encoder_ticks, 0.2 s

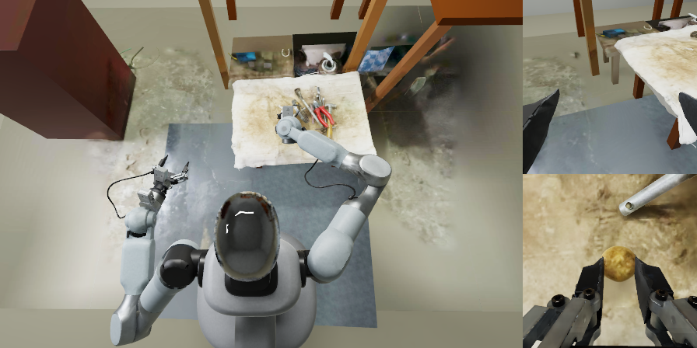R joints 23 55 -63 86 133 -28 61, 643 -127 60, 48 0 -88, 1 -100 0, 23. L joints 103 -55 -71 -134 -47 27 17, 418 327 216, 92 -27 -28, -28 -96 -2, 92. Camera -17 -34 1269, 33 1 -94, 1 -100 -1
2306,2676,1333,3022,3567,1727,2738,23,3218,1421,1237,522,1509,2353,2246,92

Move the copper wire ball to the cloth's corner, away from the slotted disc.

2307,2672,1333,3024,3567,1726,2738,0,3218,1421,1237,522,1509,2353,2246,92
